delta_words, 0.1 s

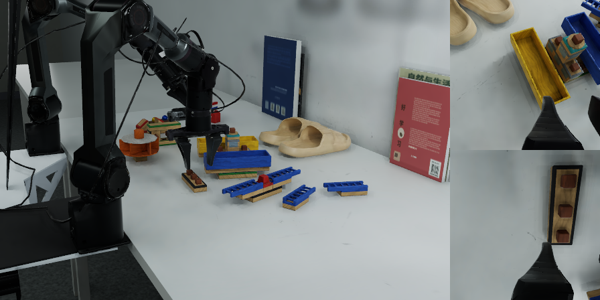R -56 383 1109, 0 100 3, 93 -1 38, 48. L -81 294 1332, 64 74 -19, -23 -5 -97, 38. Camera 451, 0 30 95, 100 -1 0

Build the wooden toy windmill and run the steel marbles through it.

R left 1 down 4 near 3 tipnear 1 open 1 L right 0 tipaway 0 close 1
